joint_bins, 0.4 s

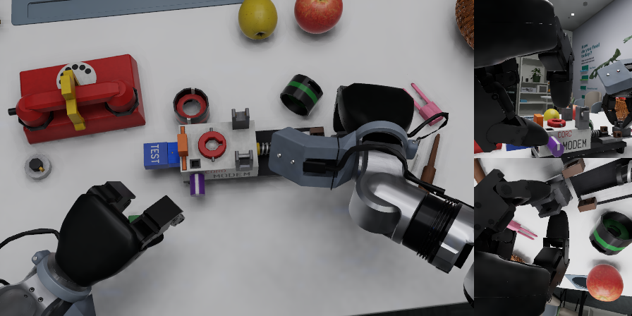R joints -38 -36 58 1 -19 63 -1, 328 -138 53, 0 1 -100, 100 1 0, 21, tips 5 70 126, 3 98 122, -41 42 60. L joints -12 68 -57 -4 45 -11 68, 219 99 107, 43 -55 -72, -27 68 -68, 29, tips 5 -65 119, 1 -108 125, -40 -49 61. Camera 54 30 776, 34 -3 -94, -8 -100 0

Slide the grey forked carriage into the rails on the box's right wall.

125 133 130 129 127 135 131 18 128 128 128 128 128 128 128 128 128 128 128 128 128 128 128 128 94 128 128 128 128 128 128 128 128 128
